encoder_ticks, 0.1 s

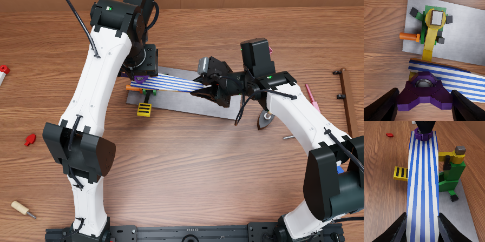R joints 15 102 70 -21 -52 -47, 377 -17 167, 17 85 -50, 98 -18 2, 30. L joints -18 123 132 -94 -1 -17, 402 130 206, 8 -1 -100, 0 -100 1, 53. Camera 27 32 912, 33 -1 -95, -2 -100 0
2220,3205,2844,1805,1459,1509,30,1847,3450,3548,982,2039,1852,53

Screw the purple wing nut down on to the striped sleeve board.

2217,3205,2843,1807,1458,1513,0,1847,3453,3544,983,2038,2216,12
